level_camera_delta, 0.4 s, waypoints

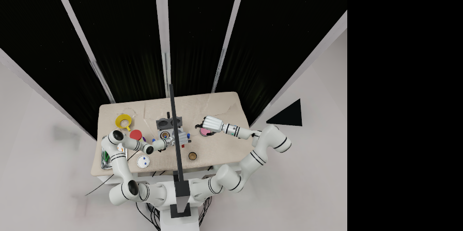R 153 1020 491, -51 85 -14, -84 -45 31, 73, tips -21 76 135, -33 136 151, -43 76 115, -55 77 96, -72 81 90. L 34 1219 499, 9 99 4, 97 -10 21, 82, tips 14 72 138, 29 139 154, 28 82 89, 43 83 79, 60 85 70. Camera 1340, -2 86 51, 100 2 0

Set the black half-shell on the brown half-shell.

R500500500500500500506t500500500 L504534468496514511506t500501499i500500500
